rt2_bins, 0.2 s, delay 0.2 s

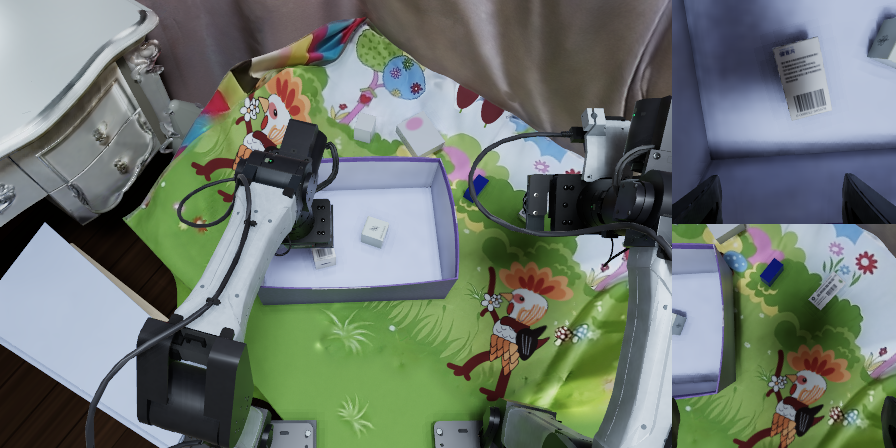R 269 -239 329, 49 0 -87, -2 -100 -1, 98. L 300 108 155, 12 -5 -99, 0 -100 5, 60. Camera -33 51 928, 42 0 -91, -1 -100 -1

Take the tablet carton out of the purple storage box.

0 128 128 128 128 128 128 0 131 120 112 130 119 132 92
